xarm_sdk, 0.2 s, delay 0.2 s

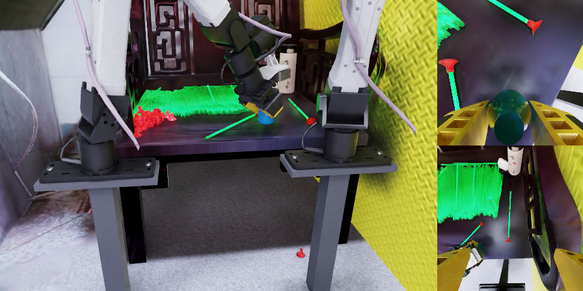R 274 -278 657, 50 -1 -87, -3 -100 -1, 94. L 211 -135 387, 27 -48 -84, -86 -52 2, 41. Camera -581 75 638, 92 -10 -39, -11 -99 0
right.set_servo_cartesian([274.1, -278.0, 656.6, -179.6, -30.0, -1.8])
right.set_gripper_position(850)
left.set_servo_cartesian([210.7, -135.2, 387.4, 178.8, -33.3, -58.2])
left.set_gripper_position(367)

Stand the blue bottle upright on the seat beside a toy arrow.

right.set_servo_cartesian([274.3, -277.9, 656.9, -179.6, -30.1, -1.8])
left.set_servo_cartesian([215.7, -137.1, 369.4, 178.7, -31.7, -59.9])
left.set_gripper_position(595)
